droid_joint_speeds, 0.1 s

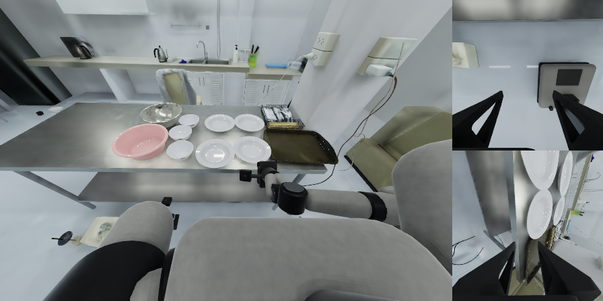R joints -28 60 -83 -145 -42 75 -10, 400 -104 119, 76 4 -65, 65 3 76, 40. L joints 41 35 18 -121 14 66 -14, 253 351 -175, 16 1 -99, 0 -100 -1, 89. Torso joints 654. Base. Camera 67 61 582, 69 -2 -72, 0 -100 2

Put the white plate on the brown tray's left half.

[0.00, 0.00, 0.00, 0.00, 0.00, 0.00, 0.00, 0.56, 0.00, 0.00, 0.00, 0.00, 0.00, 0.00, 0.00, 0.01, 0.000, 0.052, -0.003, 0.00]
